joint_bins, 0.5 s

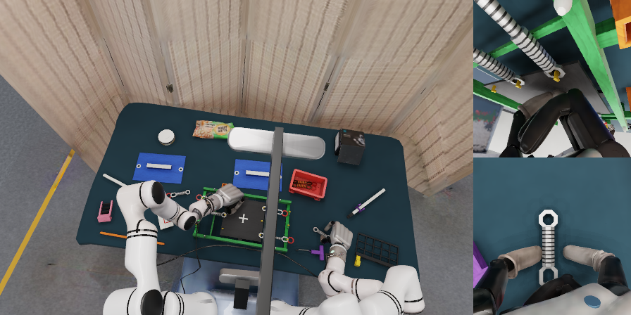R joints 24 -89 9 -103 -27 80 -31, 328 -328 11, 17 30 -94, 88 -48 0, 23, tips 14 95 117, 4 120 150, -8 77 94, -25 82 78, -43 75 77. L joints -82 -83 11 -93 38 41 16, 372 44 60, -45 -42 -79, 80 -58 -14, 1, tips 13 98 104, 43 105 136, 34 76 79, 51 74 70, 61 80 51. Camera 14 26 1205, 46 3 -89, 10 -99 2

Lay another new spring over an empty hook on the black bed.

129 124 128 133 129 129 127 0 128 129 125 128 123 126 128 128 128 128 128 128 128 128 128 128 128 128 128 128 128 128 0 128 128 128 128 128 128 128 128 128 128 128 128 128 128 128
